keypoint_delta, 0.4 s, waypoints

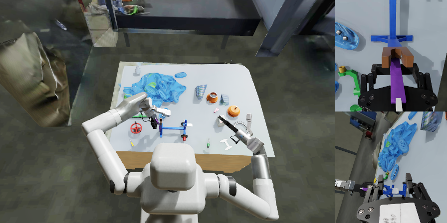R 357 1007 549, -57 19 80, 51 84 17, 40. L -79 1117 574, 22 97 -2, -3 -1 -100, 64. Camera 1243, 1 86 51, 100 -1 0

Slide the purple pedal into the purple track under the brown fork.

R500500500502504501498496499 L502513500500501513500500487
